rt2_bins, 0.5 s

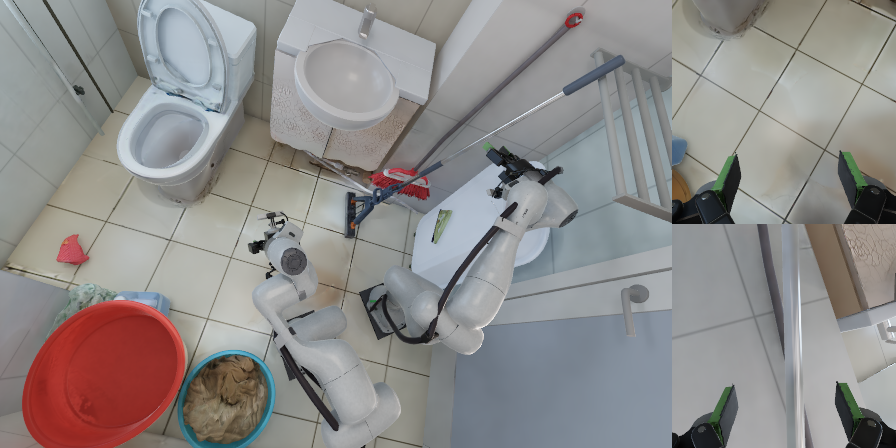R 343 -516 846, 93 -10 -35, 20 94 28, 88. L 347 268 525, 49 1 -87, -4 -100 -3, 88. Camera 27 414 1599, 26 -34 -90, -37 -90 24

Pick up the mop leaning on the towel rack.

0 145 127 122 128 127 129 0 128 128 128 128 128 128 0
